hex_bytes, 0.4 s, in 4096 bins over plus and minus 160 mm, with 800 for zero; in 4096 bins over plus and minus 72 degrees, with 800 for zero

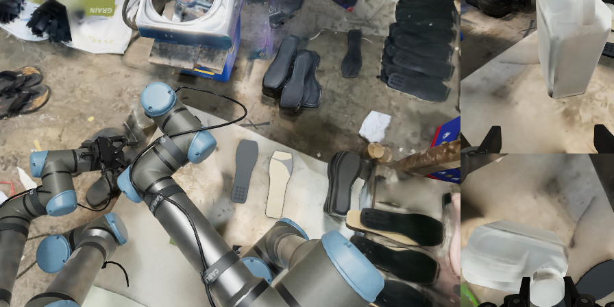R -180 859 251, 0 100 0, 76 0 65, 36. L -362 955 226, 73 64 22, 29 0 -96, 87. Camera 1111, -4 97 23, 100 4 0

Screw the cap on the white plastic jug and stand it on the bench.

3EAA236048067FE4F0FFF7FE8057BF800800800000
